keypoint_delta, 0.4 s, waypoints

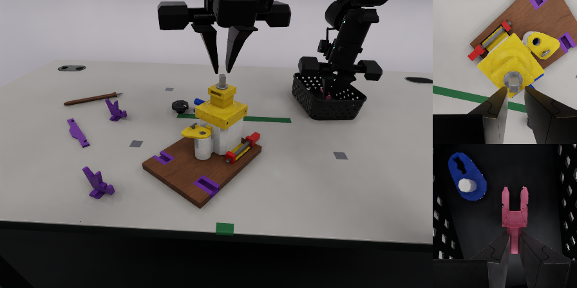R 309 263 587, 1 99 13, 99 1 -12, 12. L 12 126 387, 1 100 1, -98 1 -20, 19. Camera 301, 1 60 80, 100 -2 0

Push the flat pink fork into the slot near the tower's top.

R489452493511501496487500503 L460498527457499491528501524
